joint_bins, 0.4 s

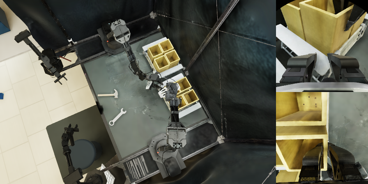R joints -26 7 10 -2 73 154, 178 -118 138, 1 1 -100, -100 -3 -1, 7. L joints 5 21 24 111 36 -131, 176 -49 98, 62 -66 -44, -73 -68 0, 20. Camera -143 -323 1426, 10 22 -97, 91 -41 0

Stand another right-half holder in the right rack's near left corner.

128 130 132 128 122 128 0 128 128 128 128 128 127 93
